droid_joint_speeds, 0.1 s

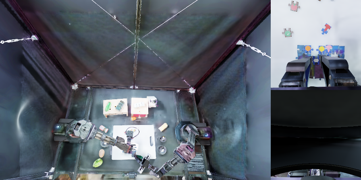R joints 47 40 16 -86 69 143, -189 -23 20, 53 78 -34, -83 56 -1, 0. L joints -18 28 1 10 62 -108, -115 33 31, 15 -3 -99, -9 -100 1, 11. Camera -205 19 1252, 44 -2 -90, 2 -100 4

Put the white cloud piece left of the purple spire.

[0.00, 0.00, 0.00, 0.00, 0.00, 0.00, 1.00, 0.01, 0.00, 0.01, 0.00, 0.00, 0.00, 0.84]
